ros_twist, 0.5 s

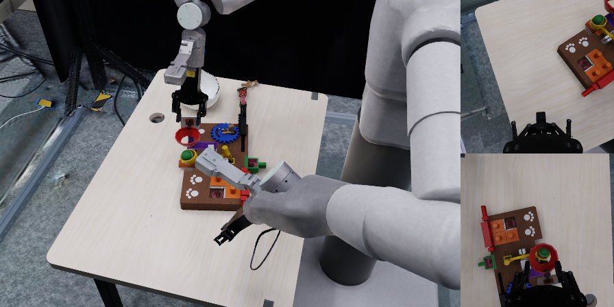R 484 12 185, -1 41 -91, 100 1 -1, 45. L 311 299 151, 47 -18 -86, -34 -94 0, 0. Camera 167 853 984, 17 -67 -72, -97 -24 0

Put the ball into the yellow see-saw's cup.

right_twist: {linear: {x: 0.001, y: -0.009, z: 0.026}, angular: {x: 0.00, y: 0.00, z: 0.00}}
right_gripper: {position: 0.045}
left_twist: {linear: {x: 0.000, y: 0.000, z: 0.000}, angular: {x: 0.00, y: 0.00, z: 0.00}}
left_gripper: {position: 0.000}
